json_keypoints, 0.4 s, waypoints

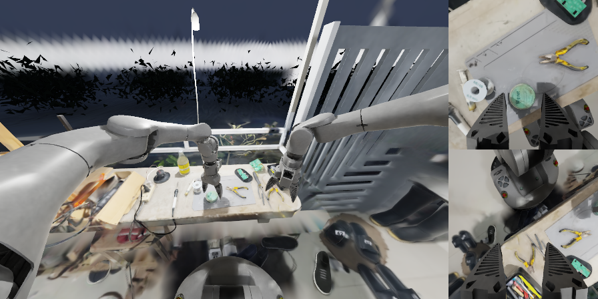R 458 -249 133, 0 0 -100, 50 86 0, 118. L 531 99 42, 0 0 -100, -40 -92 0, 98. Base. Camera 45 27 666, 84 1 -54, 1 -100 0
{"right": {"points": [457.9, -249.2, 252.6, 423.5, -308.5, 132.5, 492.5, -189.6, 132.8]}, "left": {"points": [530.7, 98.8, 162.2, 507.3, 45.3, 42.0, 554.5, 153.0, 42.4]}, "base": [0.0, 0.0, 0.000]}

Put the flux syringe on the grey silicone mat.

{"right": {"points": [457.7, -249.4, 252.6, 422.8, -309.6, 132.3, 492.9, -188.4, 132.8]}, "left": {"points": [532.2, 141.8, 210.5, 516.3, 87.3, 91.2, 556.2, 190.4, 90.1]}, "base": [0.0, 0.0, -0.001]}
